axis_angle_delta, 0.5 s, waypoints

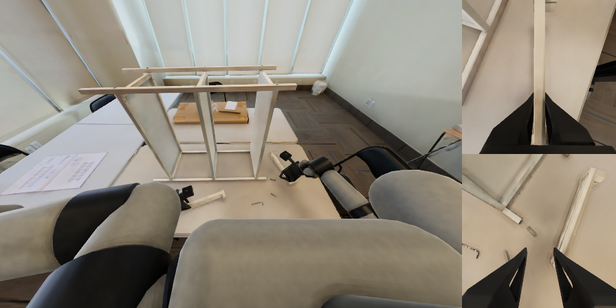R 482 -228 92, 39 28 -88, 60 -80 1, 46. L 323 269 57, 19 -49 -85, -94 -35 -1, 16. Base. Camera 65 60 678, 70 1 -71, 0 -100 0

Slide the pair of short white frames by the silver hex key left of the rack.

right position: 4.2 -4.5 -0.6; rotation: 0.06 0.00 -1.00 20.4
left position: -3.0 14.1 -0.4; rotation: 0.01 0.07 1.00 21.4; gripper: 0.0
base: 0.0 0.0 0.0
